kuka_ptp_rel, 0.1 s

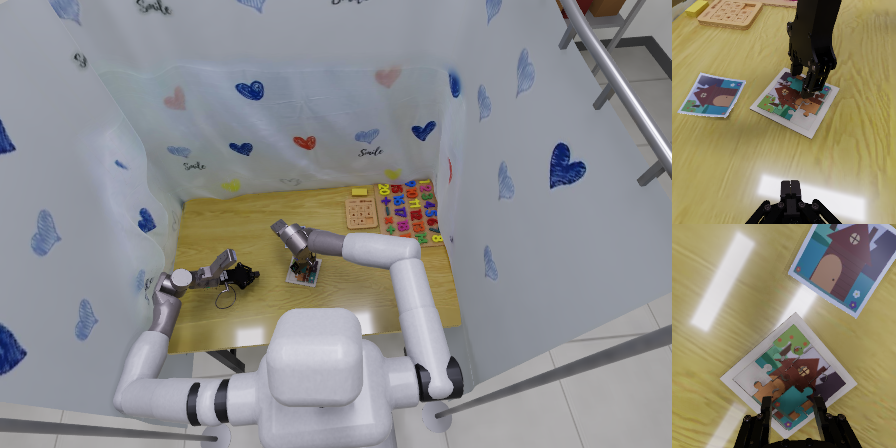R joints 88 -2 -113 -63 148 50 -49, 451 54 44, 9 2 -100, 52 -85 3, 40. L joints -18 57 32 -83 -29 2 -61, 433 215 64, 22 -81 -54, -97 -26 -1, 0. Camera -107 -37 1302, 50 -3 -87, -9 -100 -2

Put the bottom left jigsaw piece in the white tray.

R: PTP_REL {A1 -2.22, A2 -1.41, A3 2.15, A4 1.86, A5 -0.92, A6 -0.69, A7 -1.62}
R: GRIP(34.1)
